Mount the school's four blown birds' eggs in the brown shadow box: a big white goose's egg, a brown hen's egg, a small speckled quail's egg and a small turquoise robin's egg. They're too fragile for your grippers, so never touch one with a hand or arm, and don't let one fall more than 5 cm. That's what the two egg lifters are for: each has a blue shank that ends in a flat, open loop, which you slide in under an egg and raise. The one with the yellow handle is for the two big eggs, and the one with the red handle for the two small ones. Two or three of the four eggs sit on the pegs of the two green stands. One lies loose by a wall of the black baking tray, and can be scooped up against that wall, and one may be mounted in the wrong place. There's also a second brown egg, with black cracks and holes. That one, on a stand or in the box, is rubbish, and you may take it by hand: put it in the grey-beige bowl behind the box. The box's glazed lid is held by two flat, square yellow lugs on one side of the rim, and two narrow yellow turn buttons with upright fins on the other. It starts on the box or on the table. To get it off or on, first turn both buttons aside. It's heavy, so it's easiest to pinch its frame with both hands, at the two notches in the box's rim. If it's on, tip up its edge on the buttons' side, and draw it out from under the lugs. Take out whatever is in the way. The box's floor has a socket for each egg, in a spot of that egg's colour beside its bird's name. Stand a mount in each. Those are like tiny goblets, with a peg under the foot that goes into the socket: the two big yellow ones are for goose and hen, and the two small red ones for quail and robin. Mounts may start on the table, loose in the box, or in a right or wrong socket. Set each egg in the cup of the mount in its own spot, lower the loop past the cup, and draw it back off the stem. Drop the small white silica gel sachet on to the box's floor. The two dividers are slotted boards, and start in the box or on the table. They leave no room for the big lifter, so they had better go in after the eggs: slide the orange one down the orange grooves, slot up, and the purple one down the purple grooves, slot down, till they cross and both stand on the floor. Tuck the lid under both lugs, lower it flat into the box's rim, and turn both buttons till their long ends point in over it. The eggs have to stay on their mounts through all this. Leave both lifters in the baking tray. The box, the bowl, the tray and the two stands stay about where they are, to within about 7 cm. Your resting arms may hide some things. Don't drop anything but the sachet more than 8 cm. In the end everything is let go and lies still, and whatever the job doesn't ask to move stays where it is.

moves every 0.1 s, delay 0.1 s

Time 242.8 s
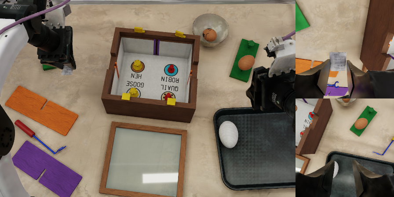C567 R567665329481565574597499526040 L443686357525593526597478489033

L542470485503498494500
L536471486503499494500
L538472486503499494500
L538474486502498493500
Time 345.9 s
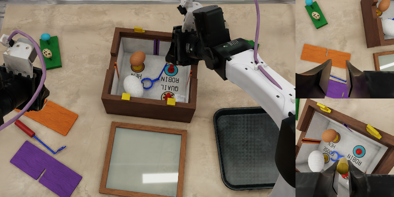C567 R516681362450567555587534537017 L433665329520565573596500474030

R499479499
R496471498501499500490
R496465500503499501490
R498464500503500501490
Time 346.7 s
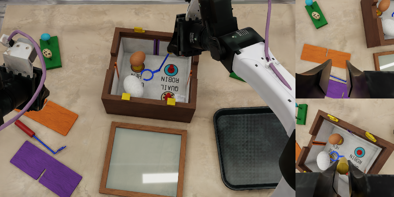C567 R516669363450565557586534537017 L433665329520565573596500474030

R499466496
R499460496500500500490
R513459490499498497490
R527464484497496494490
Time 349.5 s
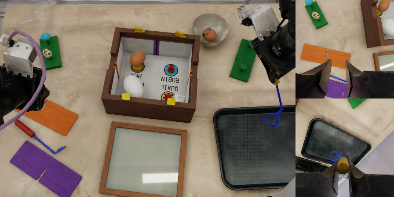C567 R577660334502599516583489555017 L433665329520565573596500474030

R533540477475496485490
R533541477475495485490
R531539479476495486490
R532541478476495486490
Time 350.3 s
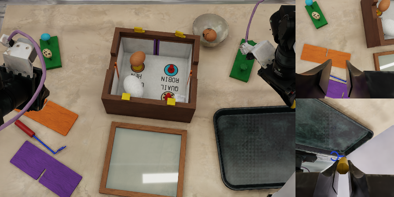C567 R594679325524596488578488562017 L433665329520565573596500474030

R531539476474493488490
R531538476474493489490
R528534477476493491490
R525528479478494492490
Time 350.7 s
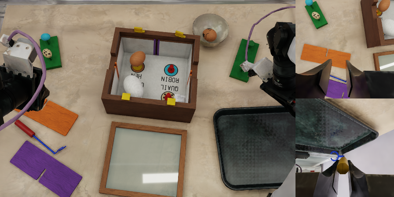C567 R602690322532591475575492566017 L433665329520565573596500474030

R519519482482495494490
R514517483484495495490
R510516482485496496490
R509517481485496497490
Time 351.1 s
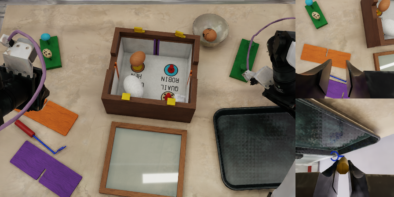C567 R607696321537588471573492568017 L433665329520565573596500474030

R508516481485497497490
R507514482486497498490
R506513482486497498490
R506513481486497498490
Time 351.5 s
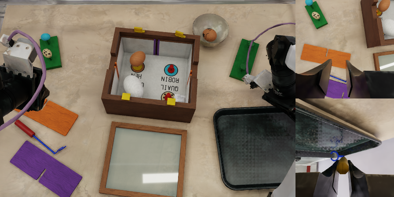C567 R608700320538588470572492569017 L433665329520565573596500474030

R506514480486498498490
R505513480486498498490
R504511482486498498490
R503510483487498499490
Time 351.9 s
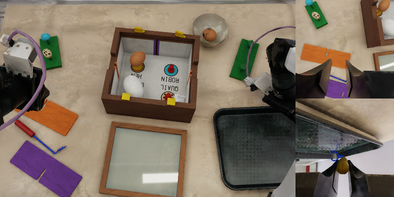C567 R609701319539587470572492569017 L433665329520565573596500474030

R502509484487498500490
R501509484488498500490
R501509484488499500490
R501509484488499500490
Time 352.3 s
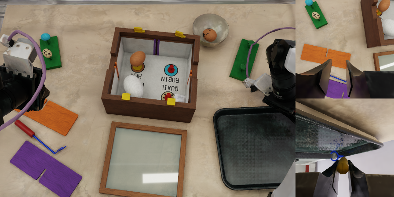C567 R609702319540586469571492570017 L433665329520565573596500474030

R500507486489499500490
R499504488492500501490
R499500492495500501490
R499498495
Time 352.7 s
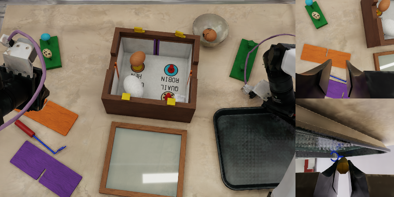C567 R610704316541583463570497571017 L433665329520565573596500474030

R499497496
R499497497
R499497497
R500497498
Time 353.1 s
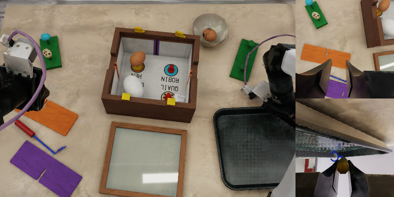C567 R610704315540583461571499571017 L433665329520565573596500474030

R500498499
hold
hold
hold
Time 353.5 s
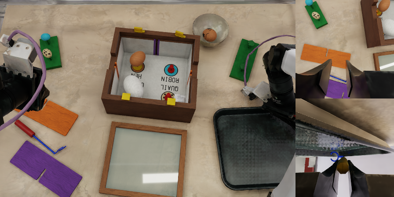C567 R610704315540583460571500571017 L433665329520565573596500474030

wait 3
R500499501501500500518 L497506498500495500500
R500499501501500499518 L493512496499490500500
R500499501501500500516 L488518493499483500500
L484521492499478499500
R498490503 L483520493500475499500
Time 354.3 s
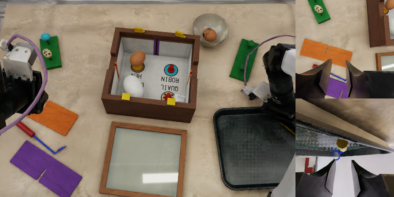C567 R610704315540583460571500571033 L431670327513568572598500482030

R495482506 L481518495501474499500
R492469509 L480519496501473499530
R491458514 L479519496501472499530
R484459515510502503500 L480520495501472499522
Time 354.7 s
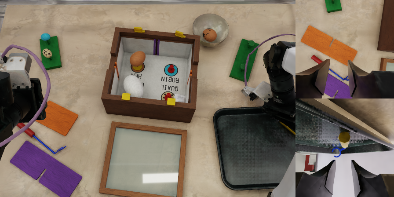C567 R609700315540582458570502571033 L426677324498570572600499504048

R479463512515504506500 L480519495501472500500
R474470509520507510500 L479520494501472500500
R472475511523508512500 L479520494501471500500
R471480513525509513500 L478523493500471500500
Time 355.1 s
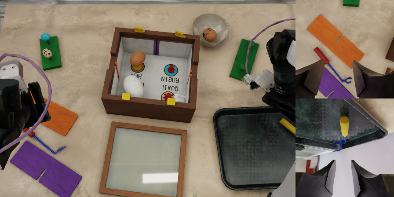C567 R605691317535587466572498569033 L422683322482571568596498528060

R470483515525509514500 L479525492499471500500
R469487516526509514500 L477525491499471500500
R469489516526508515500 L477524491499471501500
R468490516526508515500 L477524490500471501500
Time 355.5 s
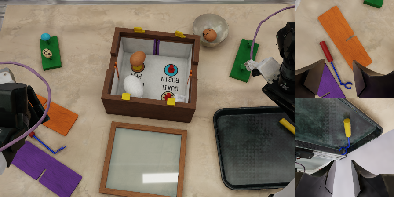C567 R599684318523596483577493563033 L417690320467573559586499550060

R469489519527509515500 L476524490500471502500
R468488521528509515500 L477522489500473502500
R468487523528509516500 L478519490500475502500
R468486523529508516500 L483512492501481502500
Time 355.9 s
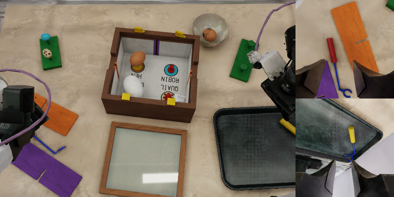C567 R592680318511599502583490555033 L413697317455575549573499568060

R468485525529508516500 L486507494501487503500
R468484526529508516500 L490504494501492503500
R468483528529508516500 L491503495500494503500
R468482528530508517500 L491503494499495503500
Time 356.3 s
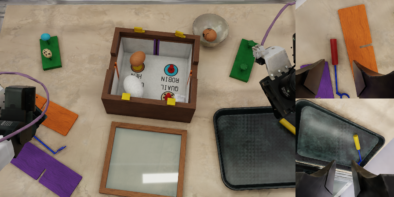C567 R585677319500598522588489547033 L411699317451575545566498575060

R467480529530508517500 L492503494499495504500
R467478529531508517500 L493503494498496503500
R468476531531507517500 L495503495498498503500
R475479529525505514500 L498501497
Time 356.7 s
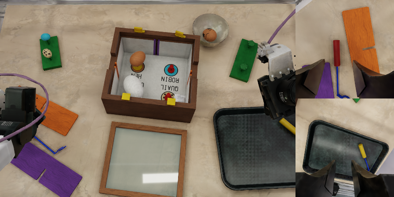C567 R578674320492590542592491537033 L409699316448573543563499578060

R478478529523505513500 L499501498
R479479529522504512500
R479481526521503511500
R481479524520503510500
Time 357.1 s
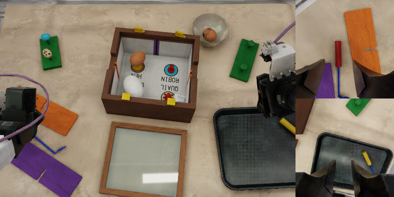C567 R574672322487583555595494531033 L409699316446573542562500578060

R482477525519502509500
R483478524518502509500
R483480523518502509500
R484479522518502509500
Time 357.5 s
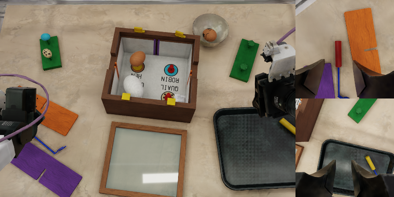C567 R571670324485576563596496527033 L409700316446573542562500578060

R487480521516501507500
R489480521514500506500
R491482520512500505500
R492484518511499504500
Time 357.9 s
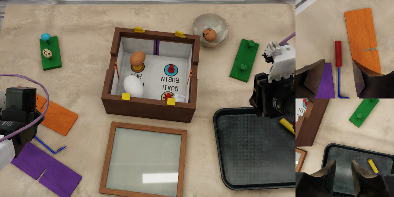C567 R569669324484572568597498525033 L409700316446573542562500578060

R492485517510499504500
R492485516510499503500
R493485515509499503500
R494487513508499503500
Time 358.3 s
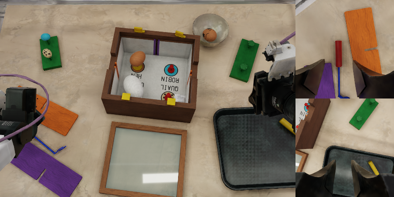C567 R568668326483570570597499525033 L409700316446573542562501578060

R497490510506499502500
R499493507504500501500
R500496504
R501498502
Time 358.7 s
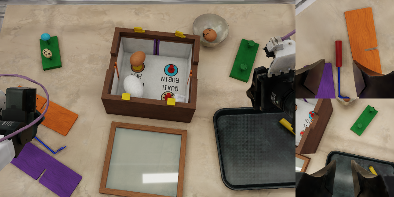C567 R567665329481565573597500526033 L409700316446573542562501578060

hold
hold
hold
L499503501501500498474
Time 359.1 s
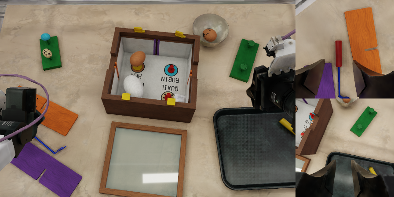C567 R567665329481565574597500526033 L409700316446573542562501578060

L498507501502500497474
L498511502504500496481
L497511505506499495500
L498509510508500495500
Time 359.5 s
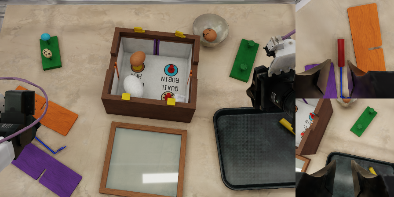C567 R567665329481565574597500526033 L408703314448575540562501578034

L498507513509500495500
L499507514509500495500
L499507513508500496500
L499503513507500497500
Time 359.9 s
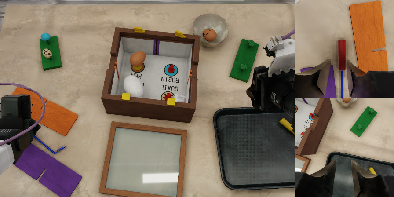C567 R567665329481565574597500526033 L407707314450576542561496579034

L499502513507500498500
L498502512506500498500
L498503511506500498500
L497504510505500499500
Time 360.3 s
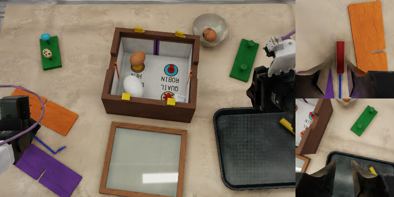C567 R567665329481565573597500526033 L407709315452576544561493579034

L497504511505501499500
L498503511505501499500
L498500510505500499500
L499498509505500500500
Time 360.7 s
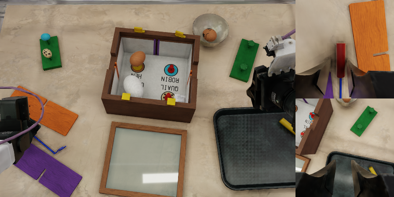C567 R567665329481565573597500526033 L406711316452576544561492579034

L500499507504500500500
L499499506503500500500
L500499505503500500500
L500499504
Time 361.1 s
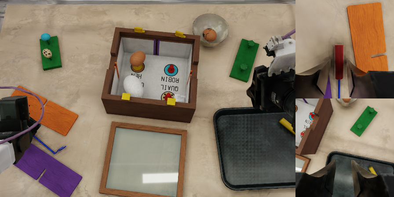C567 R567665329481565573597500526033 L406711317452575546561491579034

L500499503
hold
hold
hold
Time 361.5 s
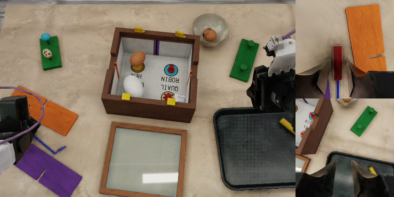C567 R567665329481565573597500526033 L406711318452574547561490578034

hold
hold
L500499500500500499466
L500499500500500499466
L500499500500500500479
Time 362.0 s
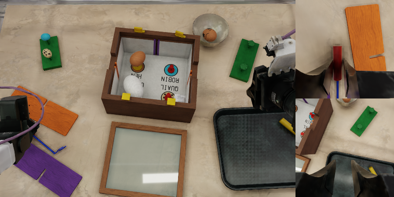C567 R567665329481565573597500526033 L406711318453574547561489578020

L500499500500500500483
L500499500500500500483
L500499500500500500483
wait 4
R490500499498497501500 L503490499
R481500497495495502500 L506481497
R469500496491493503500 L508468495
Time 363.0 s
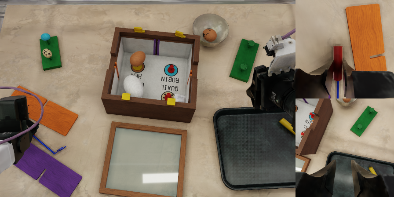C567 R566665329480565573596500526033 L406711317453575546561490579018

R463501493488492504500 L509456497
R464503491487493504500 L520457502505500497490
R468504489487494504500 L528464502506501494490
R474505489488496504500 L530475500505500492490
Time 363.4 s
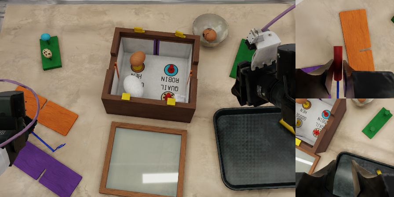C567 R555663329472571565593504535033 L410699318455574551563485576018

R475504489489496504500 L533477502507500490490
R475504490489496504500 L536475506509500488490
R473503490489495504500 L541472510512501487490
R479503491491496504500 L533476510510500489490
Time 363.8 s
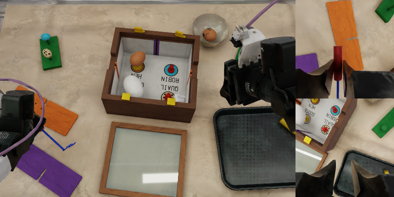C567 R548664328468575558592509539033 L420694318463574556564476573018

R478503490491495504500 L534476511511500488490
R477503489491495504500 L536475511511500487490
R472501489490494504500 L543472512513501485490
R478502490491495504500 L533474512512500487490
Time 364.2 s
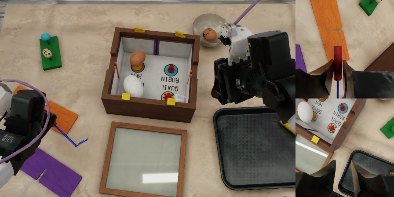C567 R542664328464578551590513542033 L430689320472572563563464569018

R478502489490495504500 L534475512512500487490
R477502488490495504500 L537474514513500486490
R472501488489494504500 L546471516515501484490
R469502487488493505500 L549468520518501483490
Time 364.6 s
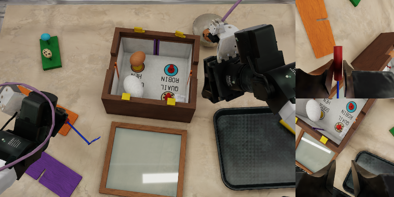C567 R536663327461580545587518545033 L440685321481570569561453564018

R470502487487493505500 L548467522519500482490
R471502486487493505500 L546468523519499482490
R471502485487493504500 L547470523519499482490
R470501484487493504500 L548472523519499482490
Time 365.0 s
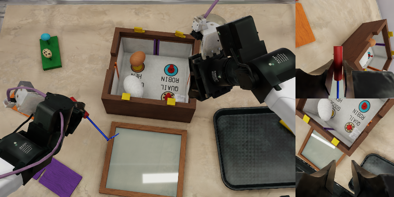C567 R528663327456582535584524549033 L454680323494563577556438555018

R472501485488493504500 L547473522519499482490
R469501484486492505500 L547475521519499481490
R466501483485491505500 L546477520519499481490
R472501484487493504500 L534482516515498485490
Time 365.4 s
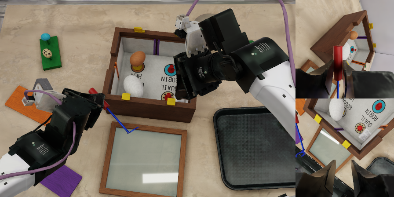C567 R519663326451583526580530552033 L468676328505552585548424544018

R470501482486493504500 L529483514513498486490
R471501481485493504500 L523482512512498487490
R475499484487494504500 L519484510510498489490
R475501484487493504500 L513489506508498492490
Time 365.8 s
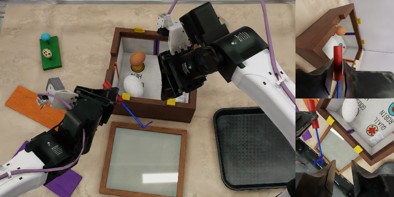C567 R510663325447584515575537554033 L477674331511543590541416536018

R479502482487494503500 L507491505506498494490
R479499483488494503500 L504493503505498496490
R481500483488494503500 L503495503503498497490
R485500483489495502500 L502496502503498497490
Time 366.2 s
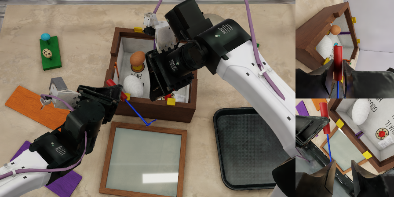C567 R504663324445583507572543555033 L478672332512540591538413533018

R488500484490496502500 L503497502502498497490
R489500484490496502500 L502497501502499498490
R488500484491496502500 L502498501
R488500485491496502500
